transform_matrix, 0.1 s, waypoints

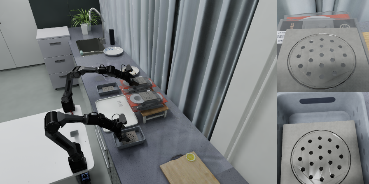R 310 -302 77, 64 -6 -77, -8 -100 1, 103. L 535 97 186, 83 -5 -55, -6 -100 0, 103. Camera 84 -1063 977, 31 75 -59, 92 -38 0
right matrix: 0.764 -0.079 0.641 0.310 -0.055 -0.997 -0.057 -0.302 0.643 0.009 -0.765 0.077; gripper: 0.103
left matrix: 0.552 -0.059 0.832 0.535 -0.031 -0.998 -0.050 0.097 0.833 0.001 -0.553 0.186; gripper: 0.103

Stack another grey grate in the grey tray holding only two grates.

right matrix: 0.763 -0.079 0.641 0.308 -0.058 -0.997 -0.053 -0.301 0.643 0.003 -0.766 0.091; gripper: 0.104
left matrix: 0.549 -0.057 0.834 0.533 -0.035 -0.998 -0.046 0.100 0.835 -0.004 -0.550 0.187; gripper: 0.104
